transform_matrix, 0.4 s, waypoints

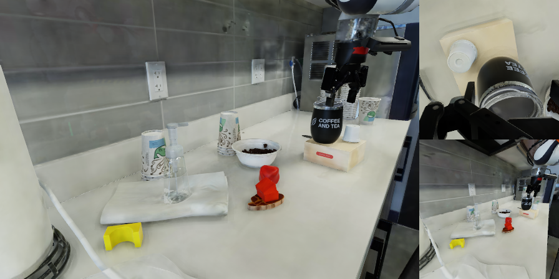R 385 -169 184, 9 -2 -100, 18 98 0, 88. Camera 71 535 314, 76 -57 -31, -61 -79 -4
matrix: -0.979 0.185 0.087 0.385 0.184 0.983 -0.016 -0.169 -0.088 0.001 -0.996 0.184; gripper: 0.088

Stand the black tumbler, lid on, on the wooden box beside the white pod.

matrix: -0.978 0.182 0.099 0.359 0.181 0.983 -0.020 -0.165 -0.101 -0.001 -0.995 0.264; gripper: 0.089
